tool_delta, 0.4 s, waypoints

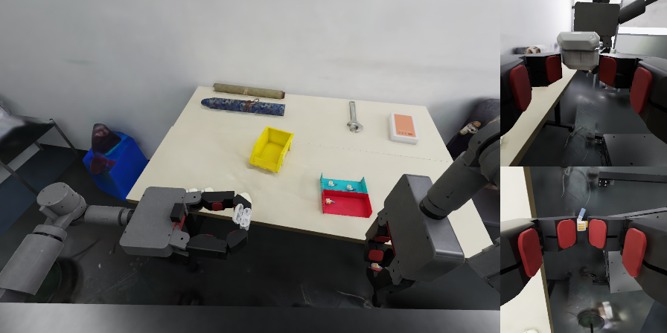R 314 650 226, 0 100 0, -17 0 -99, 3. L -15 538 294, 100 0 -8, -8 0 -100, 35. Base. Camera 1438, -1 74 67, 100 1 0

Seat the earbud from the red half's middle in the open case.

R500500500500500500497 L500500500500500500490 B520499500
